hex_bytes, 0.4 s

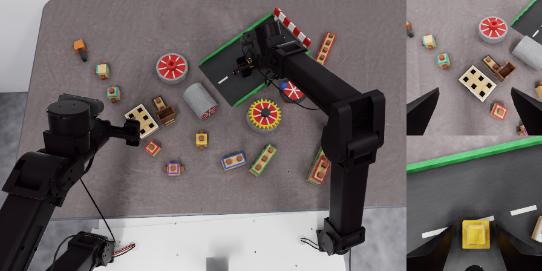R 160 738 479, -14 85 51, 92 -8 38, 53. L -209 575 223, 13 72 68, 98 0 -18, 91. Camera 765, 0 95 30, 100 0 0

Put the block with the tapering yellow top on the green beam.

8057FF80982080E7F0FFF800800800800800800006
